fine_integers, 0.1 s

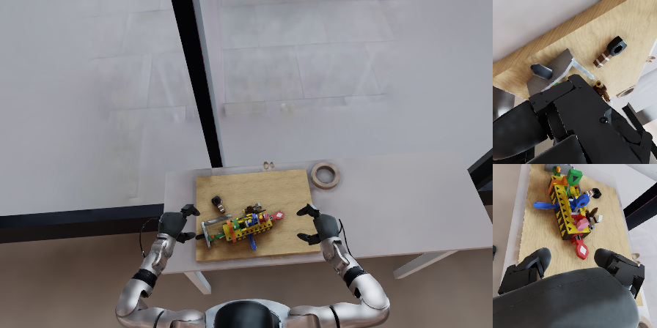R 308 -181 149, 30 75 -60, 90 -1 43, 55, tips -14 42 129, -15 107 126, -47 34 57. L 331 162 126, 14 -71 -69, 88 -23 41, 54, tips 29 45 122, 32 108 127, 51 33 44. Camera -41 -21 1173, 49 0 -87, -3 -100 -2
30829,-18107,14939,-16466,-19930,-12377,5495,-1386,4245,12884,-1540,10673,12611,-4734,3447,5688,33097,16232,12565,19814,12931,-3837,5357,2942,4490,12155,3189,10787,12725,5103,3323,4446

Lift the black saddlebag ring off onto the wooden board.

30824,-18100,14925,-16456,-19949,-12366,6034,-1383,4262,12884,-1530,10633,12608,-4734,3447,5684,32308,17165,13927,18191,12884,-4383,6045,2923,4552,12155,3177,10731,12721,5102,3324,4442
